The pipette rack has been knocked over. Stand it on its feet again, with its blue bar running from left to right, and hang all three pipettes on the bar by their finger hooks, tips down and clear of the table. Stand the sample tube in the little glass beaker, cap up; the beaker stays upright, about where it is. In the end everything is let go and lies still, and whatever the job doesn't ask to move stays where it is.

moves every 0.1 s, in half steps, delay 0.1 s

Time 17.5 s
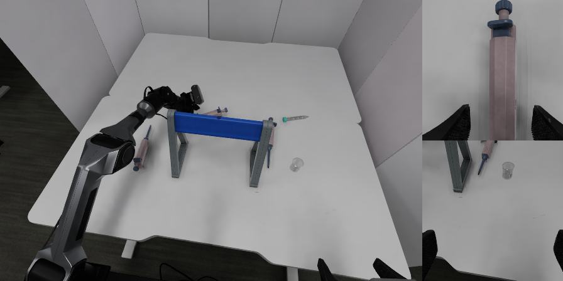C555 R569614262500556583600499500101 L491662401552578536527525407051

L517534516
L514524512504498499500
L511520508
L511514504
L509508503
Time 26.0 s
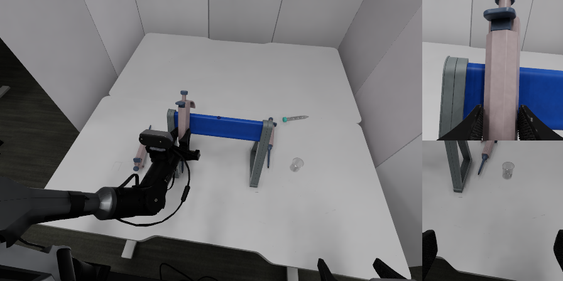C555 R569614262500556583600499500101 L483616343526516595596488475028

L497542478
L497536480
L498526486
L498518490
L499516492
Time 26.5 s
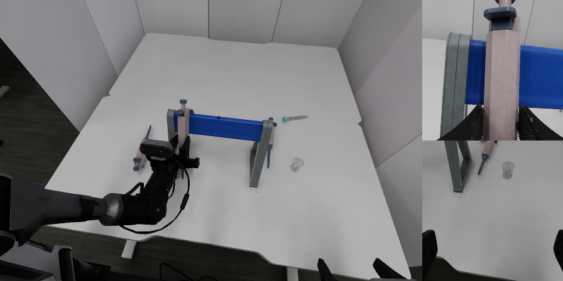C555 R569614262500556583600499500101 L482620340525515595596488476028

L499516492
L499516492499500504514
L499516492499500504514
L499516494498500502512
L497512496
L498506498
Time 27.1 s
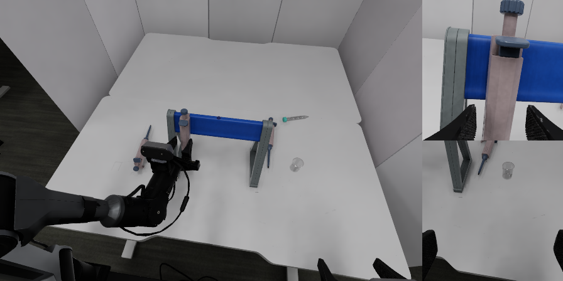C555 R569614262500556583600499500101 L482622339526516595596489476041

hold
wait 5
L495500481500502500500
L489498459498504498500
L477508443493512495500
L466512439488518490500
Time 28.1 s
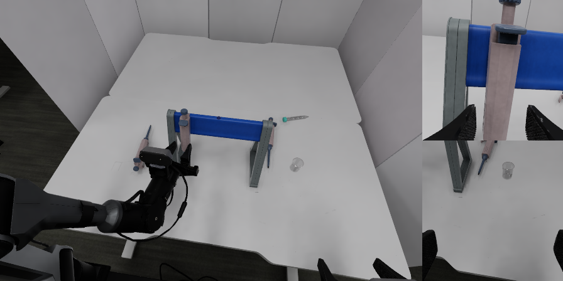C555 R569614262500556583600499500101 L482623336527517595596489475041

L459526456478520489500
L463534471468522491500
L459536496461518496500
L457534509458514501500
L450528516455510507514
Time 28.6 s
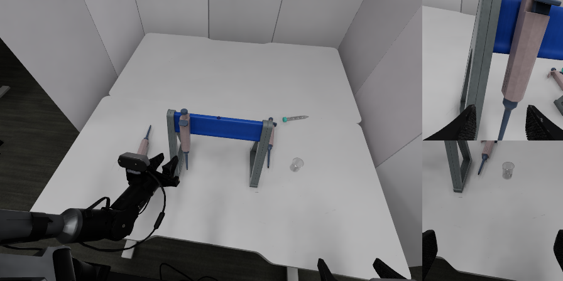C555 R569614262500556583600499500101 L471628329537532587592478469041

L446524519453510511514
L447516523452508516507
L443512525449506520500
L438510532445502525500
L433508537442500527500
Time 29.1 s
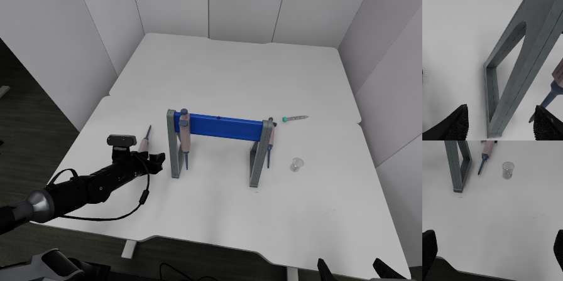C555 R569614262500556583600499500101 L459634335535563569594475475054

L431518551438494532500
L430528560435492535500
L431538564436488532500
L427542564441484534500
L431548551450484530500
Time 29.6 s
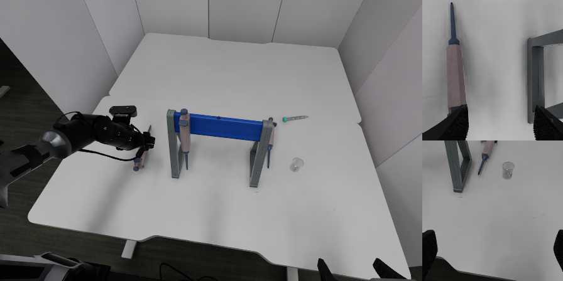C555 R569614262500556583600499500101 L448638348517591537598487488054

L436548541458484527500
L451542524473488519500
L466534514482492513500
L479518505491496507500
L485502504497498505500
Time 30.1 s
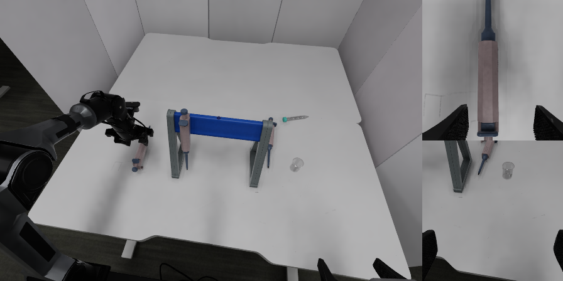C555 R569614262500556583600499500101 L439649355502599516600499498054

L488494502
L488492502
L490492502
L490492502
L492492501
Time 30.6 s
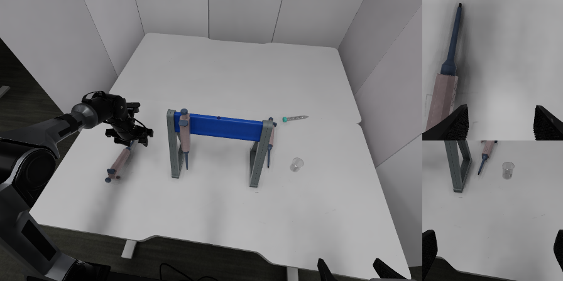C555 R569614262500556583600499500101 L438649355501599515600499498054

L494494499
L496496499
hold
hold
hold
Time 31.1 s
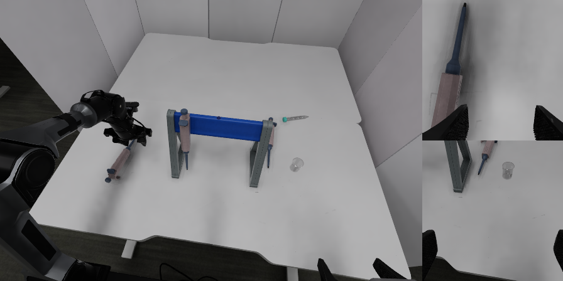C555 R569614262500556583600499500101 L437649355500599515600500499054

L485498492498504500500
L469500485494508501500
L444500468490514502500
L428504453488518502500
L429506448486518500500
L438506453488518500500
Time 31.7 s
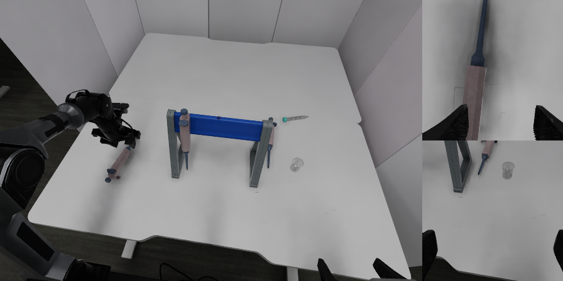C555 R569614262500556583600499500101 L427648352499599512600502492054

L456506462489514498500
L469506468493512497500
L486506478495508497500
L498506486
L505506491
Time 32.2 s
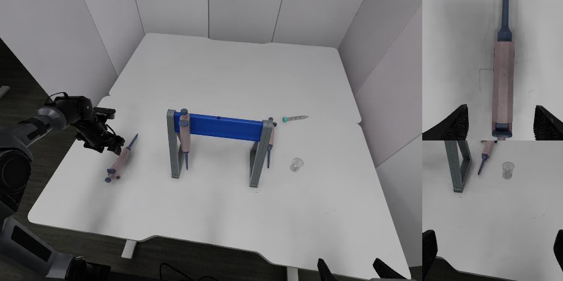C555 R569614262500556583600499500101 L418648347499600507599502484054

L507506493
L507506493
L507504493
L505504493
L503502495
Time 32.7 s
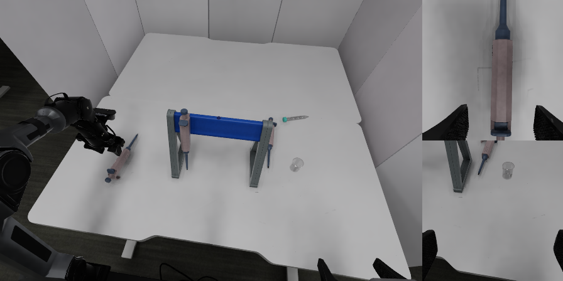C555 R569614262500556583600499500101 L418649346500600507599501484054

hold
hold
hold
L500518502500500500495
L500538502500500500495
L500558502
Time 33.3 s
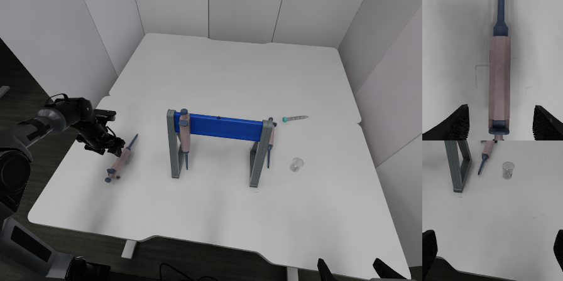C555 R569614262500556583600499500101 L419650345501600506599500484051

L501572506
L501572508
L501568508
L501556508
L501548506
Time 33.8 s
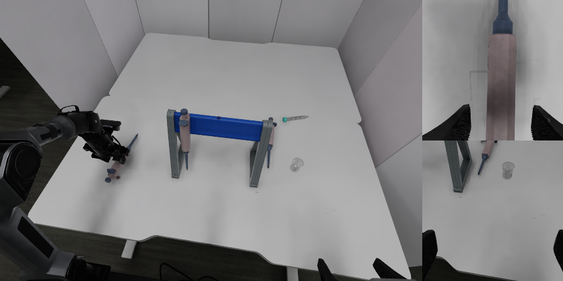C555 R569614262500556583600499500101 L418662345501600505599500484050

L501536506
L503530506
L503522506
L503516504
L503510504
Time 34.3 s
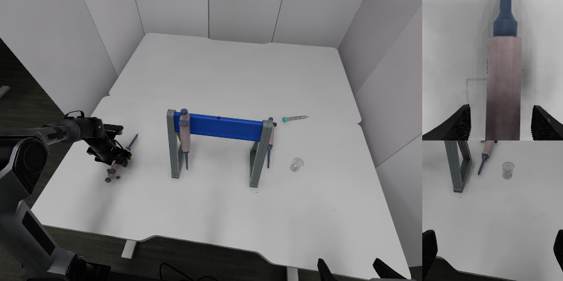C555 R569614262500556583600499500101 L418667345501600506599500484050

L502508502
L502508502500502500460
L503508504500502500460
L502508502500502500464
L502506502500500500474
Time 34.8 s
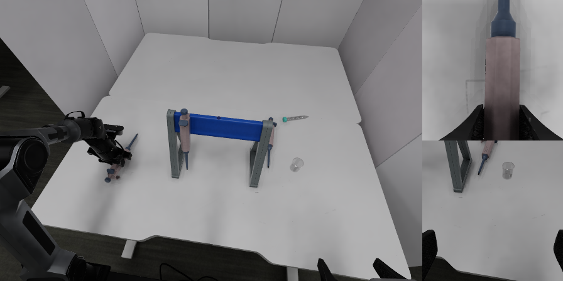C555 R569614262500556583600499500101 L418667345501600506599500484026

L502506502500500500474
L502506502500500500474
L502506502
L502504502
L502504502
L502504502
L502504502
L502504502
L502504502
L502504502
L502504502
L502504502
L502504502
L502504502
L502504502
L503476504
L501446506504502501490
L502412500503508504490
L501380494503512506490
L503374481501532516490
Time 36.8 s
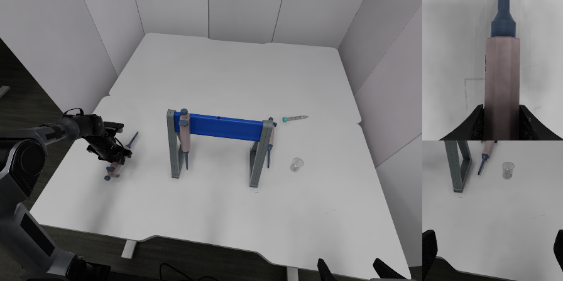C555 R569614262500556583600499500101 L419664346501600506598500483026

L505382467500550524490
L503400455495570535490
L500410449494582541490
L496418450495588547490
L494426448496592551490
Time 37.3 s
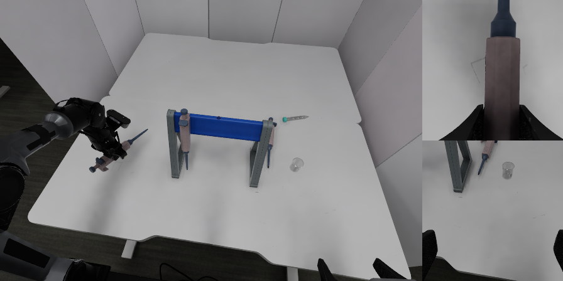C555 R569614262500556583600499500101 L423644340486599508581516443026

L493430453496592553490
L491430457497592555490
L496430462498588553490
L501432465502586552490
L518432473507582545490
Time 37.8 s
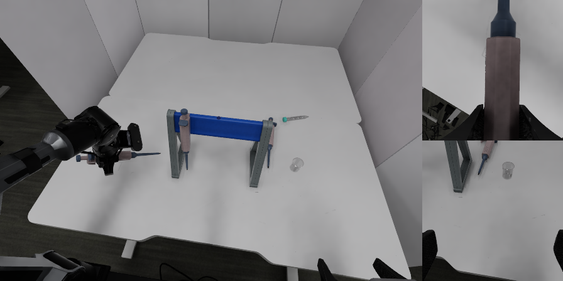C555 R569614262500556583600499500101 L426633332465590524518532407026

L531432479512580541490
L563422488522582535490
L586412493529586530490
L605404496534586525490
L614400494538584522490
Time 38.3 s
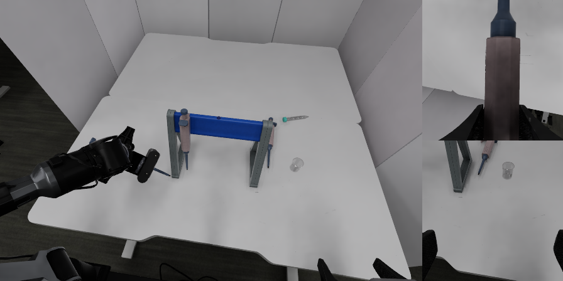C555 R569614262500556583600499500101 L442621328471578556451538421026

L623404495538578522490
L627404496538576524490
L634418503538570533490
L637434509537566541490
L634462517532560548490
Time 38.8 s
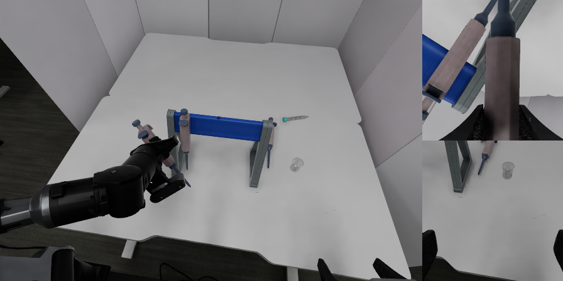C555 R569614262500556583600499500101 L471608326499561579411536471026

L627478524530554550490
L604492532525542545490
L585498537520532539490
L553492542514518526490
L529486544510510515490
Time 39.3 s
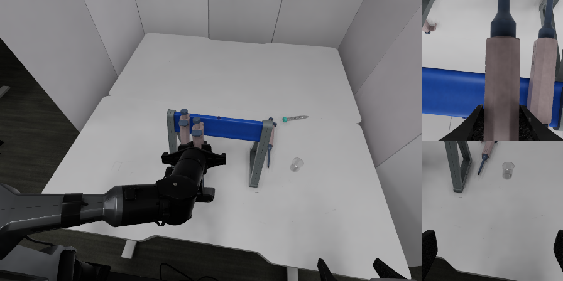C555 R569614262500556583600499500101 L497612329511553584401506510026

L506476536509502507490
L494470527510498500490
L489466520510496498490
L488464516510496496490
L488466516508494497490
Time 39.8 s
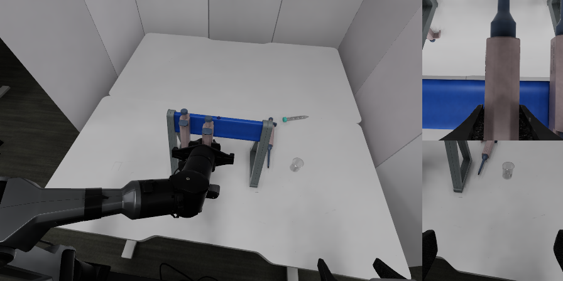C555 R569614262500556583600499500101 L500614332512553584401500515026

L486466516508494497490
L488470514508494497490
L487476508506496499490
L490484504
L494490503
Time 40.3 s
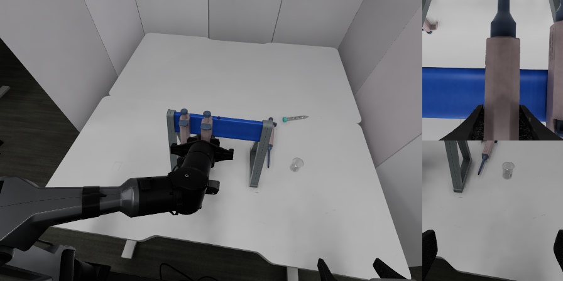C555 R569614262500556583600499500101 L500611334512550586401501513026

L496496501
hold
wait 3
L502506514
L503510530498500500490
L507512543496502501490
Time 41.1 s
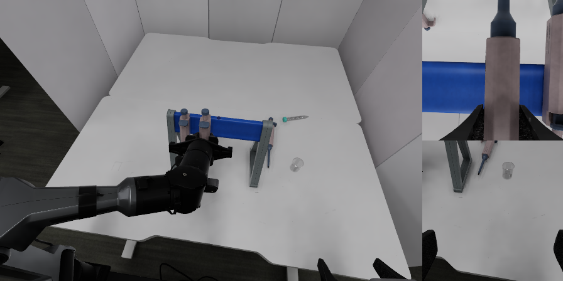C555 R569614262500556583600499500101 L499610335511550586401501512026

L512518549494504501490
L515520542494504501490
L515522532494504499490
L514530514494504499490
L512538500
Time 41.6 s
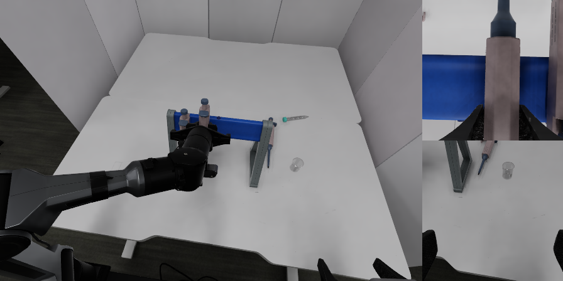C555 R569614262500556583600499500101 L498611344510550586401500512026

L511546492
L508552489
L508548489
L510542488
L511530490
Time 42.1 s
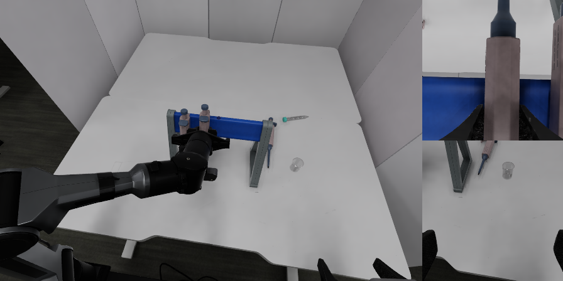C555 R569614262500556583600499500101 L498616344510551585401500511026

L511522490
L511520492
L509518493
L509518493498504500516
L509518493498504500516
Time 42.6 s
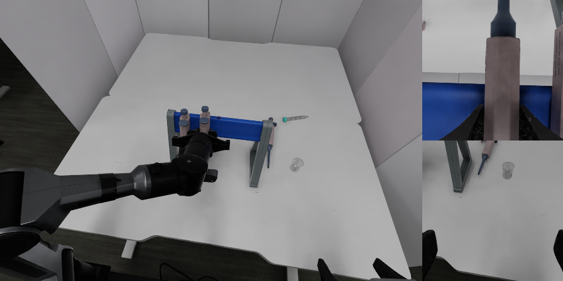C555 R569614262500556583600499500101 L498618344510551585401501512027

L509516493498502500513
L505514495
L502510498
L500506498
hold
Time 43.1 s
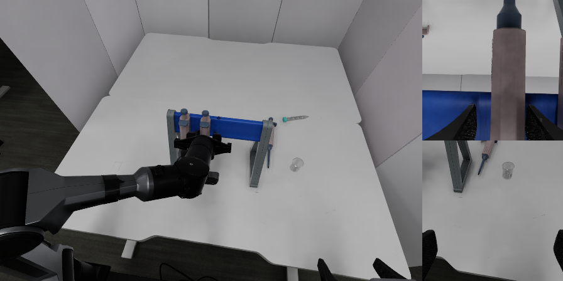C555 R569614262500556583600499500101 L500619343511551585401501513040

hold
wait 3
R504496510494502501460 L497492480
R505492519488502504460 L496484462
R511486541479504507469 L488480437497494494500
R516478560473506508489 L480476424494488489500
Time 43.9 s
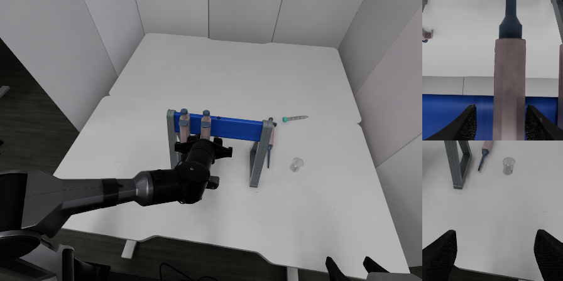C555 R569615263500561579600500500062 L500619339512552584401500514040

R519476582471508509500 L474486427482478477500
R521478594469508509500 L474496437471468468500
R523482608469510509500 L481506446455460457500
R518484617471510509500 L490508449443456448500
R523490630473512506500 L502502451434452442514
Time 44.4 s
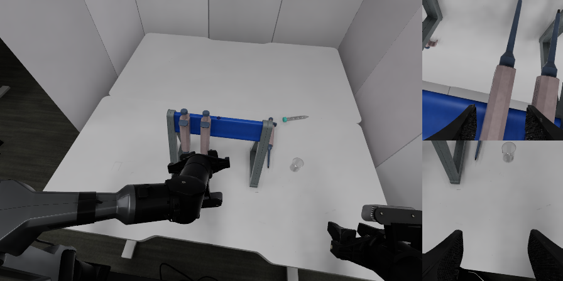C555 R572611279497578562600507495056 L497620325509565575402519496040

R522496638474514504500 L509500454430452440514
R522504650476514502500 L515498455428450441508
R521510657480516501500 L517498455428450443500
R524520662484516499500 L519496456426448445500
R526528664486516498500 L521494456426446445500
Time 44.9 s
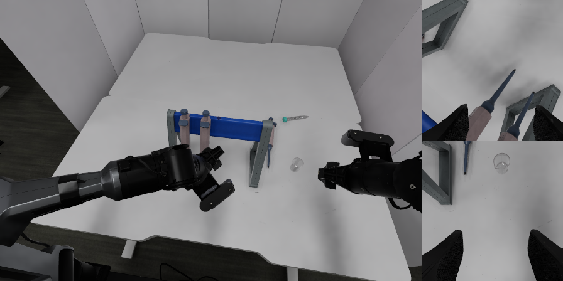C555 R575613309499590544598509484056 L498623315517590540423538448054

R524534662489516498500 L528490457425446447500
R519542659493514497500 L532486460425444449500
R506558653493510495500 L537480464423444451500
R495568647493508495500 L537478466422444454500
R475580634493502497500 L535482466423448460500
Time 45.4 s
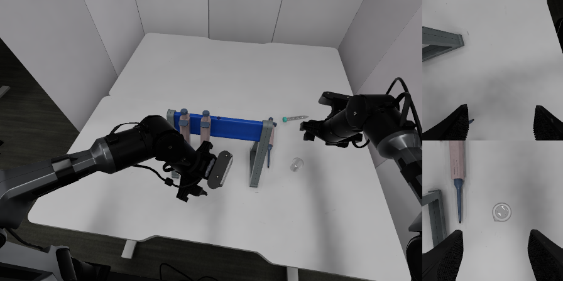C555 R578622343504593537597506475056 L502623307539592502463517409054

R459590622493498497500 L531488465422452466500
R443600600493494497500 L526490470431462472500
R435604587493494497500 L522490474439468475500
R441596564495494497500 L515488481455478483500
R449584551498494498500 L510490486466484487500
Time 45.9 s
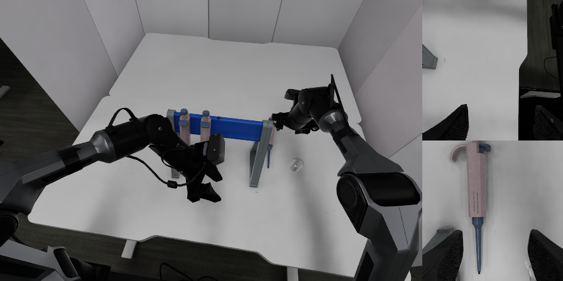C555 R567643365504594533597504478056 L508622301560576477492477403054

R469562533 L505490491478490491500
R482546525 L501494496487494496500
R495522517 L502494498493498497500
R500506514 L500494500
R504498510 L500494500
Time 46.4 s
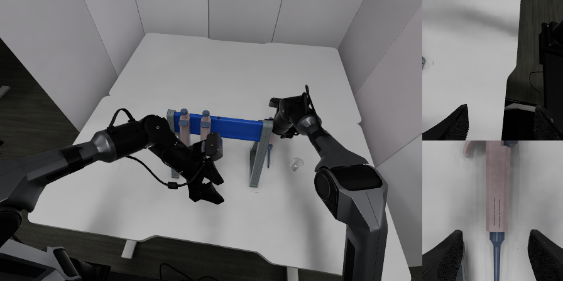C555 R561655370503595531598503480056 L509621300564571473496467406054

R504496510 L500494500
R503498508 L500496500
R503498508
R503498506
R503500504
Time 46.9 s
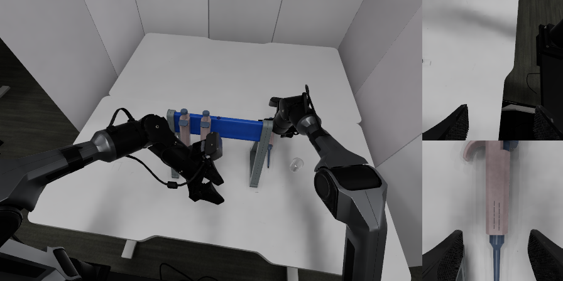C555 R561655371504595532598503480056 L509621300565570471496465406054

hold
hold
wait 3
R501518504498500498495
R501534506496500499495
R501554508
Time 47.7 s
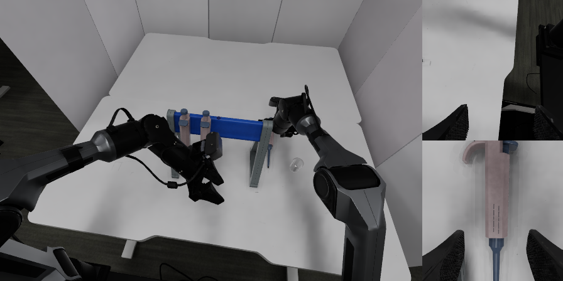C555 R562656371504595532598503480052 L509621300565570471496465406054

R502566510494500499500
R502564512494500499500
R504558512494500499500
R503546508
R505536505496502499500
